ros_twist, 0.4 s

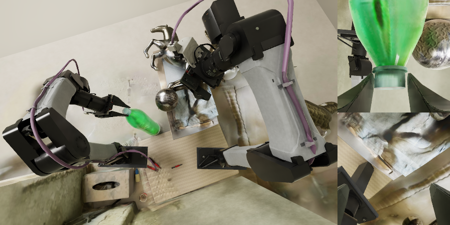R 255 -91 504, 6 33 -94, 89 -45 -10, 87. L 192 207 361, -15 -61 -78, 99 -10 -10, 35. Camera 73 10 962, 19 2 -98, 2 -100 -1

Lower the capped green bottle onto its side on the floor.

right_twist: {linear: {x: 0.000, y: 0.000, z: 0.000}, angular: {x: 0.00, y: 0.01, z: 0.00}}
right_gripper: {position: 0.087}
left_twist: {linear: {x: 0.006, y: 0.137, z: -0.048}, angular: {x: 0.10, y: -0.06, z: -0.02}}
left_gripper: {position: 0.000}
